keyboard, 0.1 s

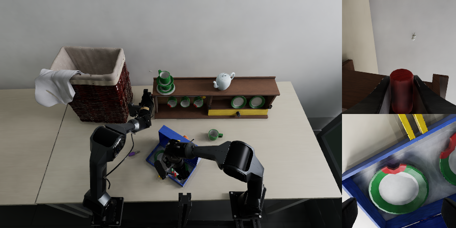R 7 935 323, 9 99 5, -43 -1 90, 92. L -141 848 678, 2 30 95, 0 -95 30, 23. Camera 998, -2 83 55, 100 3 0

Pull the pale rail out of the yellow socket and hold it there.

R> x1 L> a8 x9
